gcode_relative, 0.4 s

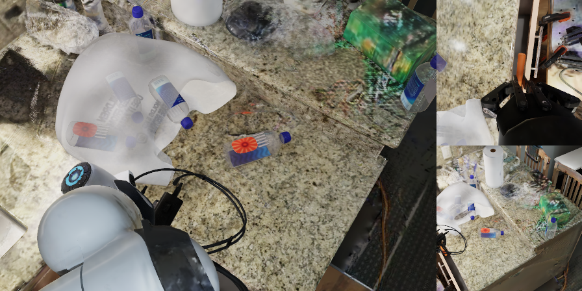R 250 238 24, 18 -30 -94, -98 1 -19, 18. Camera -26 -60 1061, 47 25 -85, 47 -88 0

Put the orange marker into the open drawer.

G91 G1 X0.2 Y-0.4 Z0.3 A-0.1 B-0.1 C0.2 S30.3
